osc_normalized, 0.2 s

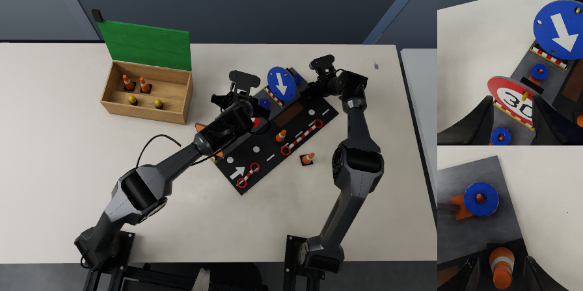R 559 -346 53, 40 17 -90, 38 -93 0, 39. L 432 -86 196, 63 -19 -75, -27 -96 2, 35. Camera 43 -14 970, 30 0 -95, 4 -100 1

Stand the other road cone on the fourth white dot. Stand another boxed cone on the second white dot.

[0.000, 0.000, 0.000, 0.000, 0.000, 0.000, 0.23, 0.081, 0.153, 0.009, 0.004, 0.023, 0.073, 0.30]
